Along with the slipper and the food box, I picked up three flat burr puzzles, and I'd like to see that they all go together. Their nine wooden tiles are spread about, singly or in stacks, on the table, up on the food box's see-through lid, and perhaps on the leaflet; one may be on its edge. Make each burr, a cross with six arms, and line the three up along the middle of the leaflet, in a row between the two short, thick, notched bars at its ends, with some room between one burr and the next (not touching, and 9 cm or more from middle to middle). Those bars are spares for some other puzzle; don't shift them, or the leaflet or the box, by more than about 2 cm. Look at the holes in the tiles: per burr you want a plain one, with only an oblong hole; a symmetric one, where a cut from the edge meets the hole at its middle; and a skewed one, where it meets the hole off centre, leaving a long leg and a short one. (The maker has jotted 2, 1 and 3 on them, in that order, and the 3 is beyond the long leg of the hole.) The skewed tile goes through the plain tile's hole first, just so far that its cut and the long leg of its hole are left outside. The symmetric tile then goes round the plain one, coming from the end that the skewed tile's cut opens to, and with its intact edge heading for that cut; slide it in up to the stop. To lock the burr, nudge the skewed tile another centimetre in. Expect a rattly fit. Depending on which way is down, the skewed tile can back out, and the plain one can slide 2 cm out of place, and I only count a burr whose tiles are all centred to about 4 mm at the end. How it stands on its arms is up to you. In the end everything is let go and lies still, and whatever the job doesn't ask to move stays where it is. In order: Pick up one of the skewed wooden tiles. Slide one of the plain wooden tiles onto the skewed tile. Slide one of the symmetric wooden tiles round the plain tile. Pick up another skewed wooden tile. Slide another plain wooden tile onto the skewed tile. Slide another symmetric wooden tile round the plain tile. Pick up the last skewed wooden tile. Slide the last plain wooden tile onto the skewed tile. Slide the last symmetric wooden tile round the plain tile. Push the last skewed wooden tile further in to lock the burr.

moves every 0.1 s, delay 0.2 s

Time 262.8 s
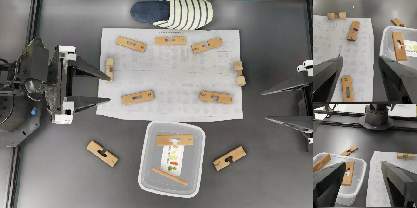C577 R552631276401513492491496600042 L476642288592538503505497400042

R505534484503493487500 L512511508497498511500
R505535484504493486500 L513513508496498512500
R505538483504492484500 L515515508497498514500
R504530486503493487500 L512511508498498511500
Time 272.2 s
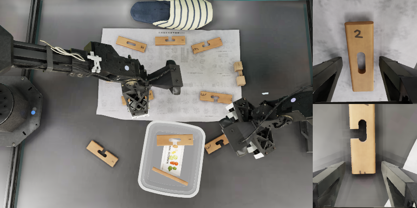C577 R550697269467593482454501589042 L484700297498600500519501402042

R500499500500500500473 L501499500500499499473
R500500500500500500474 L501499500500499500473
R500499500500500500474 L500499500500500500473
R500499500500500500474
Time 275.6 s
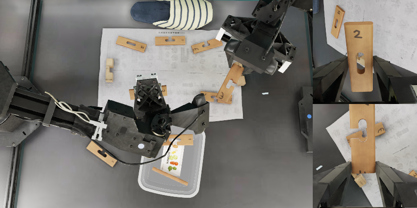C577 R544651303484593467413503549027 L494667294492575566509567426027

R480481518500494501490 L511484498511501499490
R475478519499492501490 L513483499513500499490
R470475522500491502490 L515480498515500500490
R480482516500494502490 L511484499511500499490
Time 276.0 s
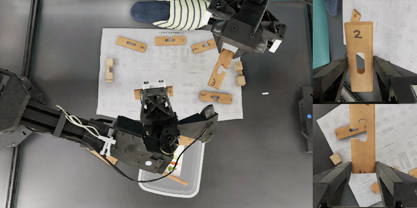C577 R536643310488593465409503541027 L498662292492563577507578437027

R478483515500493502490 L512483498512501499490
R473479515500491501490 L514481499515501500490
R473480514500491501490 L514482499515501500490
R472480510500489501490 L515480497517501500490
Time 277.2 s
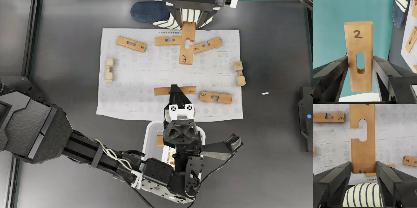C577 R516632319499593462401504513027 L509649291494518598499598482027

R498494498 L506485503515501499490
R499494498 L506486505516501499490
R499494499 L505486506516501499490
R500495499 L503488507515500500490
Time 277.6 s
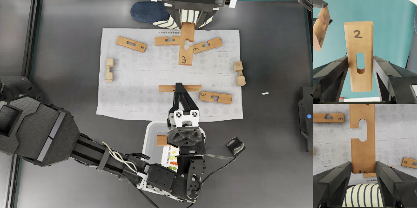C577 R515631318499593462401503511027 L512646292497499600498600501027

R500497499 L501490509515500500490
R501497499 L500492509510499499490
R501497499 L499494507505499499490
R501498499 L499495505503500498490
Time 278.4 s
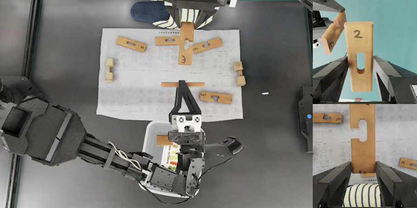C577 R515631318498593462401502511027 L513644293499483599496598517027

L499495503
L499496502
L499497500
L500497500
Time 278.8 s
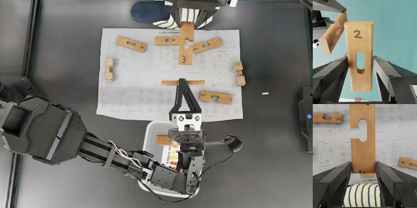C577 R515630318497593462401502511027 L513644294498481598497598518027

L500496501
L500497500
L500497500
hold
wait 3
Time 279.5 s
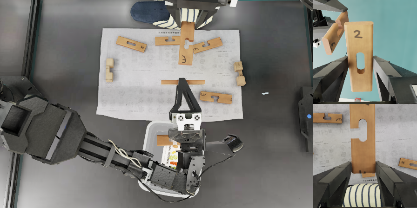C577 R515630318498593462401502511027 L513643294498481598498598519027

hold
L501495502504497500490
L502489502509495500490
L503488504512494500490
L505493504513494501490
L506494502513494501490
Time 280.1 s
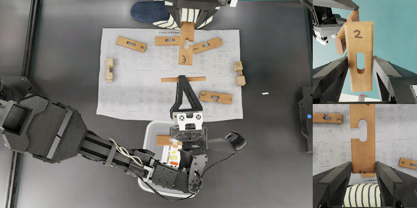C577 R515630318498593462401502511027 L513638295495476597499597524027

L506494502513494501490
L504497502509496501490
L503500502504498502490
L502503502
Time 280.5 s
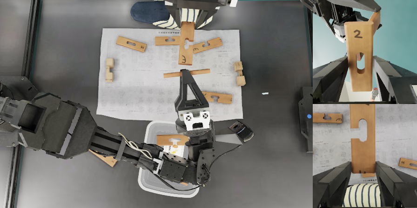C577 R515630318498593462401502511027 L514633296488462592498592538027

L502503502
L502502503
L502502504
L501501505
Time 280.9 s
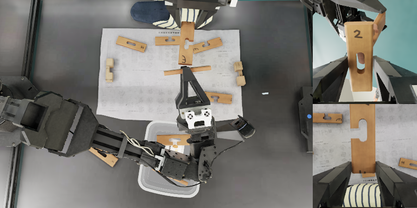C577 R515630318498593462401502511027 L514631297487460591497592540027

L500501506
L500500504
L499499504
L499498504
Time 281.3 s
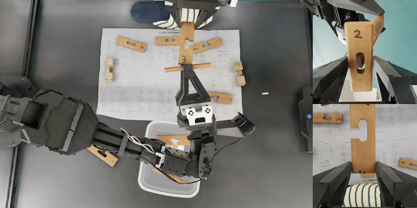C577 R515630318498593462401502511027 L514632299487460591496591540027

L500498503
L500497502
L500498502
L499497502498499500490
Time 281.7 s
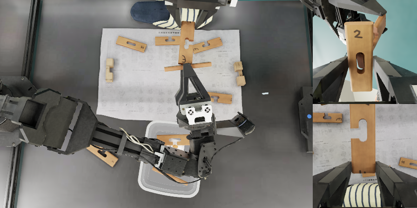C577 R515630318498593462401502511027 L514631299488459591496591540027

L499497501496500500490
L499498501492500499490
L499498501490500498490
L499498502492499499490
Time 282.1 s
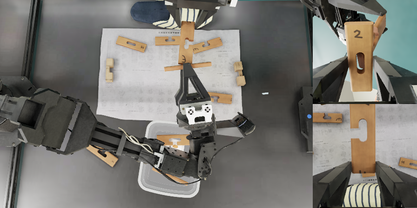C577 R515630318497593462401502511027 L514631299488462591496592538027

L499498502496500499490
L499498501
L500498502
L500498501
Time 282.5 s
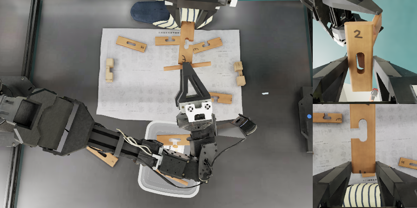C577 R515630318497593462401502511027 L514631299487468594496595532027

L500499501
L500498501
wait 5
L498500501497500499490
L497501502494500500490
L496501502489501499490
L495502503486502499490
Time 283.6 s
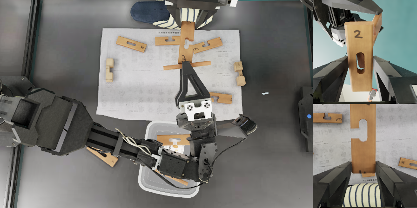C577 R515630318497593462401502511027 L514630299487471595497596529027

L495503503486503499490
L495503505486504499490
L497504505488505499490
L497505505489507500490
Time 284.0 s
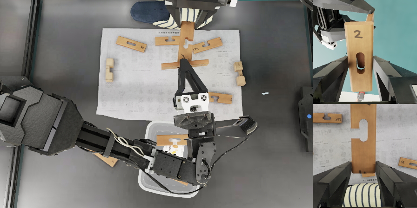C577 R515630318497593462401502511027 L513630300490487599500599513027

L498505505491507501490
L499505506493508501490
L501505506497507502490
L502506507499507502490
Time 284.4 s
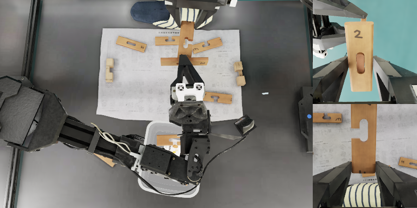C577 R515630318497593463401502511027 L513630301501502600502600498027

L502505507501504501490
L502505506502502501490
L501505503
L501506500
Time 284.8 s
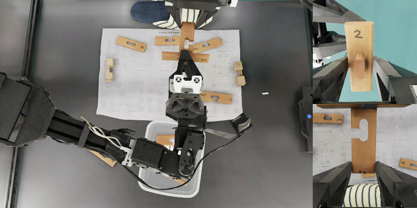C577 R515630318498593462401502510027 L514630304506503600502600497027

L501506497
L500505497
L501506497
L501505497
L501505498
L501505498
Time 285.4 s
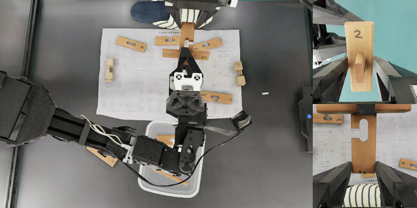C577 R515630318498593462401502510027 L514630305506502600502600498027

L501504497
L501505498
L501504498
L501504499
L501504499
L501504499
L501504499
L500503499
L500502499
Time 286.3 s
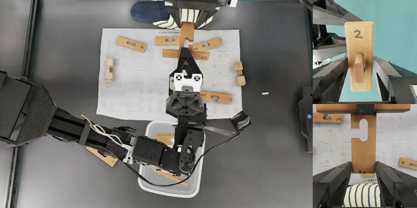C577 R515630318498593463401502511027 L514631305507501600502600498027

L500502499
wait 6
R499500498 L500499500
R498500494500499499490 L500500502
R497500490500498500490 L500499502
R496500487500497500490 L499499503
R496500487500496500490 L499499505
R496500486500496500490 L499498505
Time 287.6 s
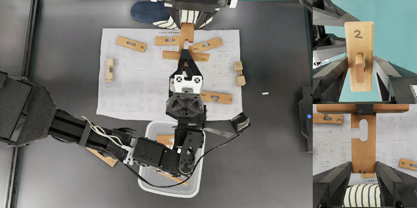C577 R515630317498593462401502510027 L514631304507501600501600498027

R495501486500496500490 L499498506
R496500487500497500490 L499497509500498500490
R495500485500496500490 L498497512500497500490
R495501484499496500490 L498497513500497500490
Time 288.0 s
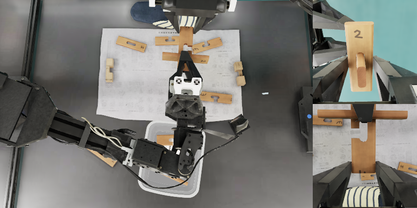C577 R514630315499593463400502508027 L514632304507502600501600498027

R495500485500496500490 L499497512
R495500485500496500490 L498497512500497500490
R495500485499496500490 L499496512500497499490
R495500486499497500490 L498497512500497500490
R495500487499497500490 L498496513500497500490
R496500488 L499498511
R496501489 L499498511
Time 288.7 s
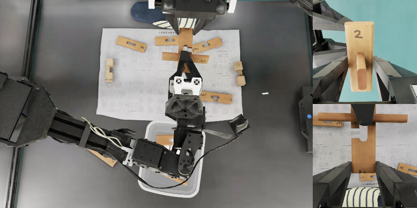C577 R514630314499593463400502507027 L514632304507501600501600498027

R496501491 L499498510
R497502495 L499497509
R498501496 L499498508
R498502496 L499498508
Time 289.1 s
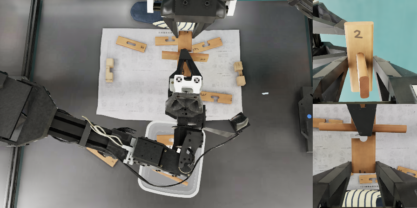C577 R513630312500593463400502506027 L514632304507502600500600498027

R498501497 L500498508
R498502497 L499498508
R498502498 L500498508
R498502498 L500498508
R499501498 L500497507
R499501498 L500498507
L500498507
L500498506
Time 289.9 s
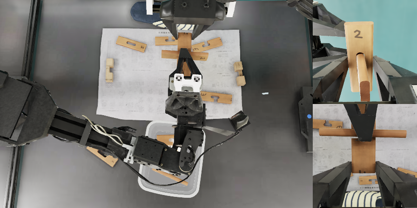C577 R513630311500593462400502505027 L513632305506502600500600498027

L500497506
L500498506
L501497503
L501496500500500499490
R499501500 L502495497501501499490
L502496498
R500501502 L502497498
R500502501 L502496498
R500502500 L502497498
R500501500501500500490 L502498498
L502498499
L502498499
L502498499
L502498499
L502498499
L502498499
R500501502 L502497499
L502497499
R500502502 L502498499
R501501503 L502497499
R500501503 L502498499
R500501503 L501499500500501499515
R500501503 L500500501500501499515
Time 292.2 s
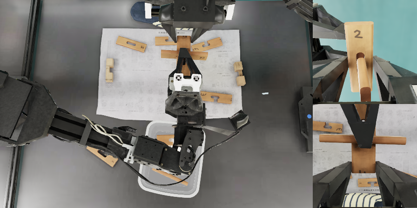C577 R513630310501592462400502504027 L513632305505501600500600499027

R501501503 L500499500500501499513
R503502510 L499498496
R504501512 L500497494
R505501511 L500497494
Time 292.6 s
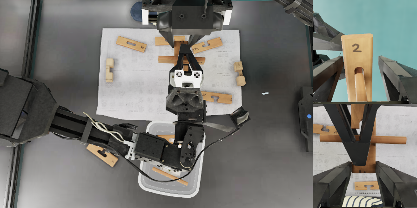C577 R511630307500593462400501502027 L513632307505502600500600498041

R504501508 L499497489
R503501503 L499496485
R501500501 L499496475
R501498500 L499497467
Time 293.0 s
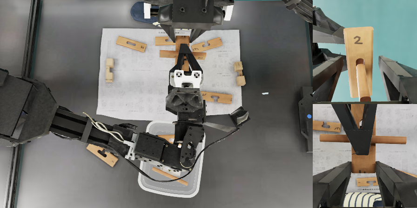C577 R512630310500593463400502504027 L513632306505502600500600498041

R500498499 L500498458
R500498499 L500499453
R503497502500502501490 L500500463496501500500
R506496504499505500490 L500502475491501500500
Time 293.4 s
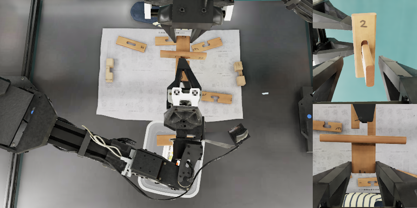C577 R512631310501593462400503504027 L512631295505501600501600498041

R506496505500513501490 L500505482485500500500
R505497505500519501490 L500508483480500501500
R504499504500521502490 L500511479478500501500
R504501503499522502490 L499513477478501500500
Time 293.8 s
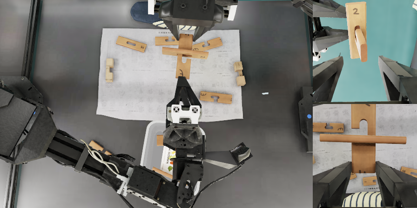C577 R514631312498593462401503514027 L512633289505514599501599486041

R504502503499522501490 L499516476477501500500
R503501504499522501490 L499517476477501500500
R503503503499522501490 L499518477477501499500
R503503503500522502490 L500518477477501499500
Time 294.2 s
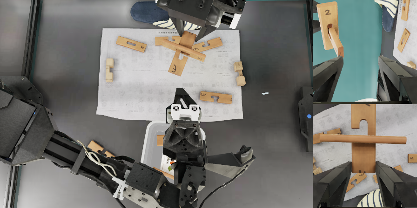C577 R516632313487592464409503540027 L511639283503540592499592460041

R503503504500522502490 L499519477476501499500
R504504504500522501490 L499518479476500498500
R504505505500522501490 L499517482476500498500
R503505505500522501490 L499519483476500498500
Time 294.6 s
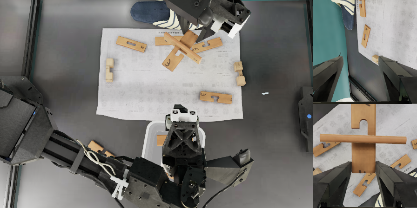C577 R517633314477592468423503564027 L511649275501563578498578437041

R503506504500522501490 L498521485476500499500
R503505505500522502490 L498522485476500499500
R502505505500522502490 L498521485476500500500
R501505504501522502490 L498520486476500499500
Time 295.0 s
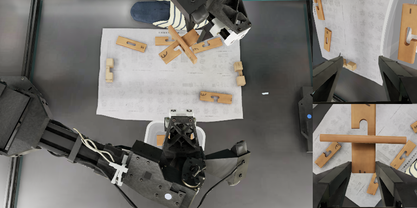C577 R519635315469592476443503582027 L510658270500582557499557418041

R501506504501521501490 L499519486477500499500
R500505501501519501490 L499516488479500499500
R499504499501513501490 L499510490484501499500
R498503498501511501490 L499506491486502499500
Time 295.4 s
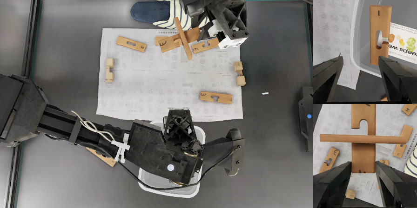C577 R520637317463592486469502595027 L509667266498594533501533406041

R499503499500511501490 L500504492487502499500
R498503500500510501490 L500503492487501499500
R498503499500509501490 L500502494488501499500
R498501498501505501490 L500499494492501499500
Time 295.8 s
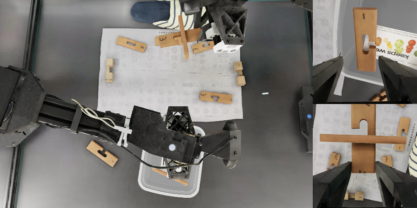C577 R521638318461592492484502599027 L509672264497598517502517401041

R497503498501509501490 L500500495491501498500
R498503500501515501490 L500500494489502498500
R497503499501512501490 L500499494491502498500
R498502499501510501490 L501496496495501498500
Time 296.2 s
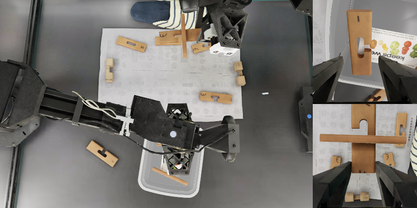C577 R521639318460591496497502600027 L509674263497600507502507400041

R497502499501510501490 L500494495497501498500
R497502499501507501490 L500494494498502498500
R497501499 L500493495
R498501499 L500494495
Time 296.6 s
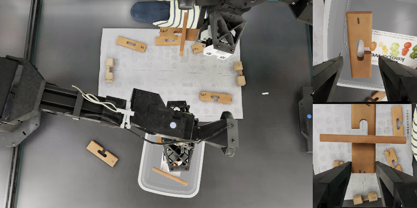C577 R522639318459591502511502599027 L509676263497600502503502400041

R497500499 L500495495
R497499499 L500497496
R497500498 L500499497
R498500499 L500499498
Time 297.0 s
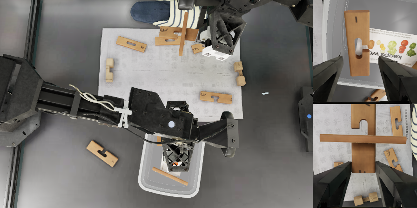C577 R521639318459591504513502599027 L509674263498600501502501400041

hold
hold
hold
hold
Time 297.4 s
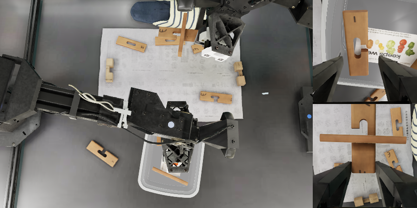C577 R521639318458591504512501599027 L509674262499600501502501400041

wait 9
L499501503
L498502505
L497503507
L498502507
L497504507
